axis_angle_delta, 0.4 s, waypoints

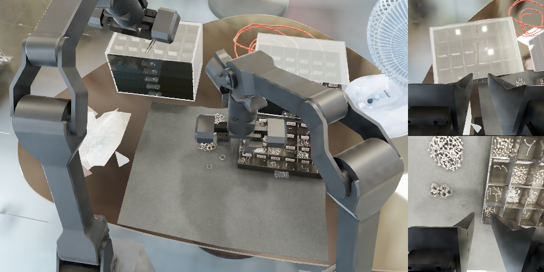R 295 -11 47, -1 -2 -100, 8 -100 2, 24. L 453 229 208, 44 -7 -89, -15 -99 0, 23. Camera -119 -1 702, 55 9 -83, 16 -99 0

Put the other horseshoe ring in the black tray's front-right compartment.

right position: -0.1 3.5 -0.8; rotation: -0.93 -0.20 0.30 0.5; gripper: 2.3
left position: 0.0 0.0 0.0; rotation: 0.56 0.34 0.75 0.1; gripper: 2.4
